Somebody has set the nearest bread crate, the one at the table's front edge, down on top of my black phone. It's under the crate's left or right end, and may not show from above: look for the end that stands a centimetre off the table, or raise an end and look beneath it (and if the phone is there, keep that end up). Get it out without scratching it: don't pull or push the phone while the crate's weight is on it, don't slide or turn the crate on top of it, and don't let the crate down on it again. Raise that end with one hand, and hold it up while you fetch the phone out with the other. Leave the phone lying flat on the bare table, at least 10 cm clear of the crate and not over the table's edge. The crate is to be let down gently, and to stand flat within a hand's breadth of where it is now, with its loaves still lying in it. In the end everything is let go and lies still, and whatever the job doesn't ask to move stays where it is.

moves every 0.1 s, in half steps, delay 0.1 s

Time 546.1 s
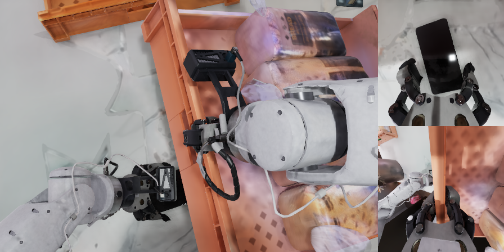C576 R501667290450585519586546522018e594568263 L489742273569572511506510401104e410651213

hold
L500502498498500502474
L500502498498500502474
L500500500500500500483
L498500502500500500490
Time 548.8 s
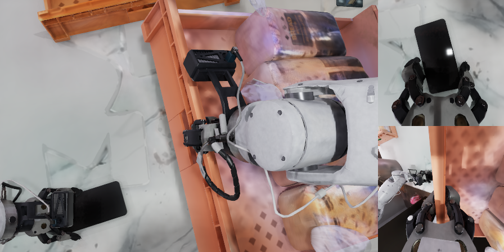C576 R501667290450585519586546522018e594568263 L438742261570571510505509401087e395637203

L459504491
L459504489
L455504488
L463504490
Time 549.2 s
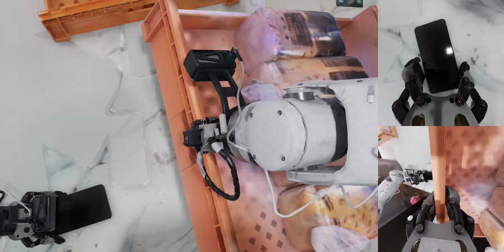C576 R501667290450585519586546522018e594568263 L430742259570571511506509401086e394636203

L469506491
L479506492
L481506493
L481506493
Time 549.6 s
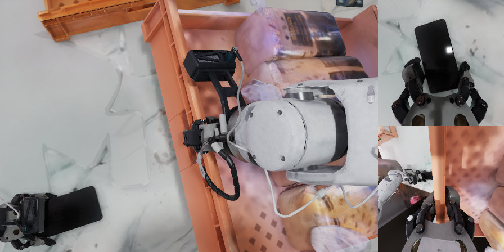C576 R501667290450585519586546522018e594568263 L426742259570571511506509401086e394635203

L481506493
L481506493
L483506493
L487506494
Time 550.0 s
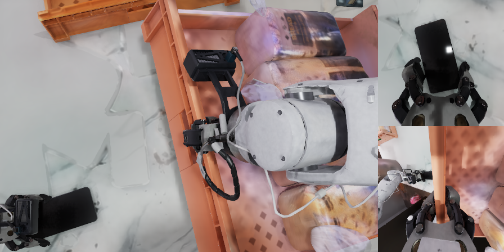C576 R501667290450585519586546522018e594568263 L423742258569571511506510401086e394635203

L493506495
L497506495
L497506495
L497506495
L497506495
L497506495
L497506495
L497506495
L497506495
L497506495
L497506495
L497506495
R498504500 L497506495500500502519
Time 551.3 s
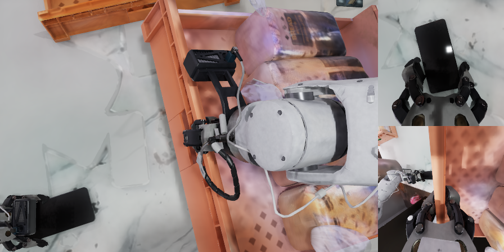C576 R501667290450585519586546522018e594568263 L422742258569571511506510401086e394635203

R494508499 L497506495500500502519
R490516496501500496490 L501490496500500502514
R487522496501500494490 L504474501
R483530495501500492490 L504454503
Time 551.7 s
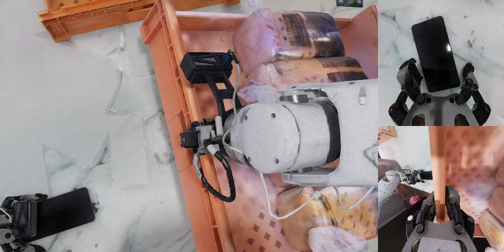C576 R500669290451585519587545522018e592569264 L421742257568573510505509401103e393634202

R480536497502500490490 L503440507
R475546494504500489490 L507432507
R473552493504498489490 L513428508
R473558491502498486490 L513442508
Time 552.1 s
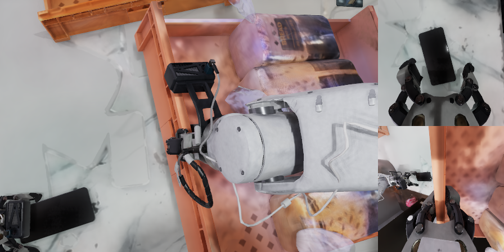C576 R495676289456588521589539523018e582571267 L422731256568573510506509401103e389627198

R473562493503500484490 L509454508
R473564493503500484490 L505474505
R475566494503500484490 L503488507
R477566494503500484490 L503494505
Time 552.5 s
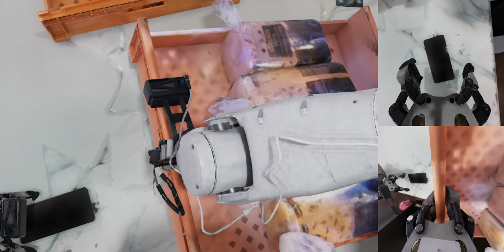C576 R489688288465591522593530523018e569578271 L423725257568573510505509401103e387622195

R479566492505498485490 L503494505
R483568493505498485490 L503494505
R485570495505500485490 L501494504
R488568498503500484490 L501496504
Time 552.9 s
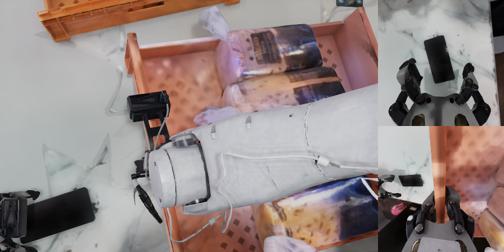C576 R484700286473593524595521524018e557586271 L423724257568573511506509401103e387622195

R490564498503500484490
R494558499504500487490 Le498492510
R496556499504498487490 Le498492510
R498552500502498486490
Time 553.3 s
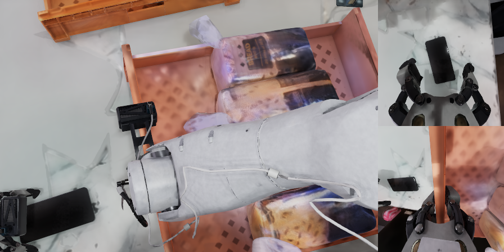C576 R480711286481595526596513524018e547595270 L424724258568572511506509401103e387622195

R500548500502500488490
R504530501503500492490
R506526499503498492490
R506528501504498490490
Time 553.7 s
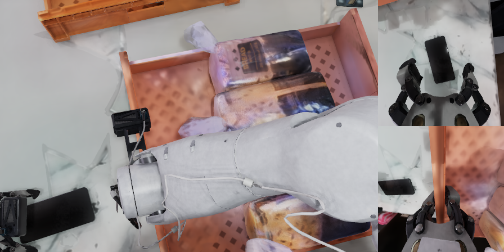C576 R479717285485595527597509524018e542601269 L423724257568572511506509401103e387621196

R506526501504500490490
R508522501503500492490
R508520501501498492490
R508520501501498492490
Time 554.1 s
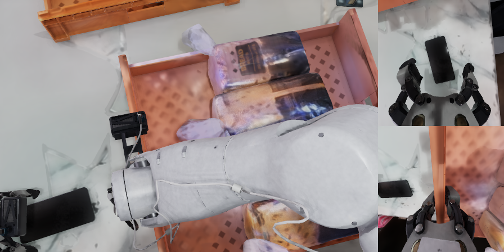C576 R478721285488595527597506524018e539604267 L423724257568572511506509401103e387621196

R510514502503500494490
R510514502503500494490
R508518501503498492490
R510514502503498494490 Le500494510
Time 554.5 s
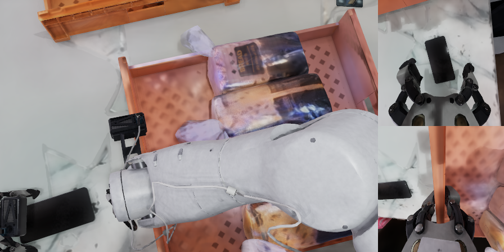C576 R478723285489595528597504524018e538605267 L423724258568572511506509401103e387621196

R510510502 Le500492510
R510510502e489500492
R510510502501498494490e489500492
R511506504501498492490
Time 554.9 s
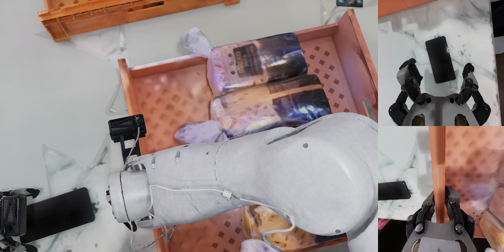C576 R477724285489595528597504524018e537606266 L423724258568572511506510401103e387620197

R511504504
R511504504
R511504504
R510504504
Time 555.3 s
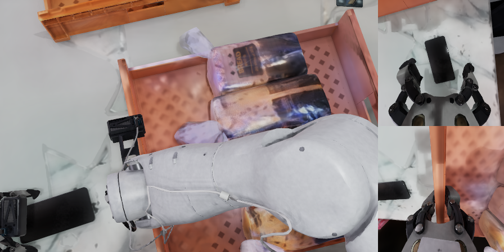C576 R477725285490596528597503525018e536606265 L423724257568572511506509401103e387620197

R510504504
R510504504
R508504503
R508504501
R506502501
R506502501
R506502501
R506502501
R506502501
R506502501
R506502501
R506502503
R506502503
R506502501500500500534
R506502501500500500534
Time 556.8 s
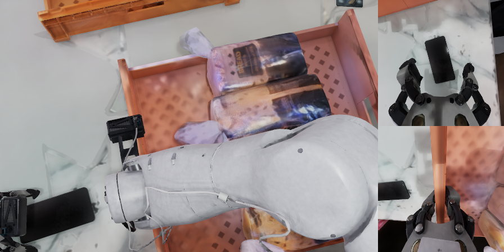C576 R478725285491595528597502525020e536606265 L423724258568572511506509401103e387620197

R504502499500502500528
R493500491498500502509
R493500491
R493500493
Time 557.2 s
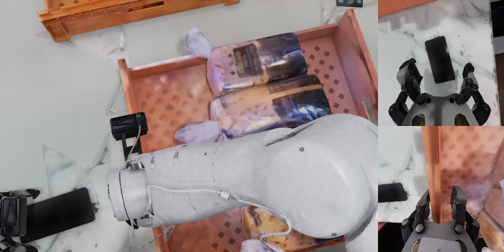C576 R479725286492595529597501525050e536606266 L423724258568572511506509401103e387620197

R495500495
R497486495
R498474498
R499450504
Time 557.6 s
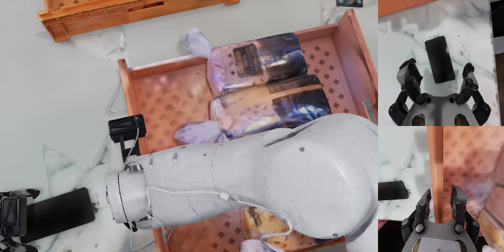C576 R478723285491596528597502525050e536605266 L423724258568572511506509401103e387620197

R503436507
R507416509
R513406508
R522400512
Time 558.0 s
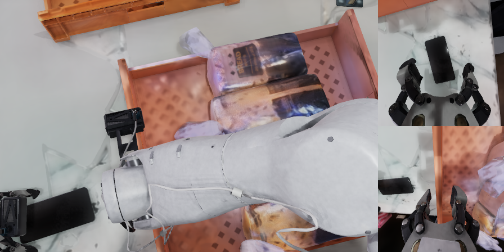C576 R479710285491596528597501525050e540594266 L423724258568572511506509401103e387620197

R531402511
R530418513
R527434511
R515464507
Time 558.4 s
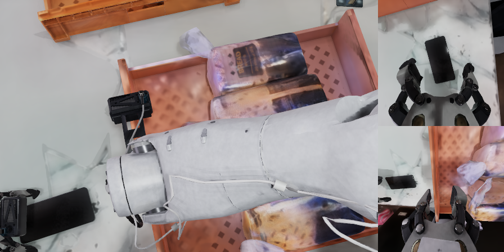C576 R485693287491596528597501525050e547581266 L423724258568572511506509401103e387620197

R505486505e501482492
Re493492493
hold
hold
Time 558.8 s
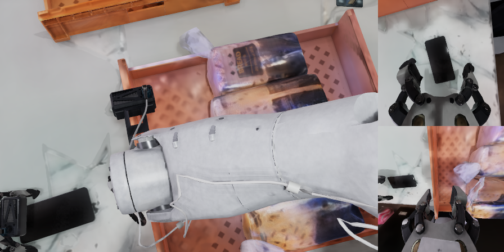C576 R486690287491595529597502525050e549577265 L423724258568572511506509401103e387620197

hold
hold
hold
hold
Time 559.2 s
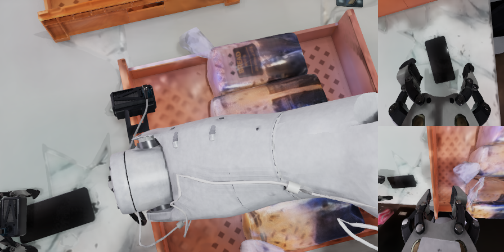C576 R486690287491595529597502525050e549577265 L423724258568572511506509401103e387620197

hold
hold
hold
hold
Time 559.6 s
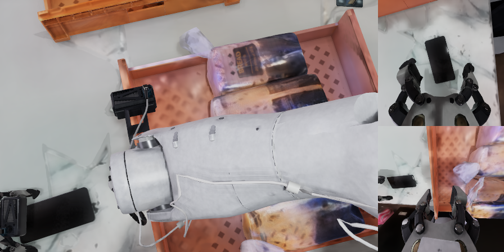C576 R486690287491595529597501525050e549577265 L423724258568572511506509401103e387620197

hold
hold
hold
hold
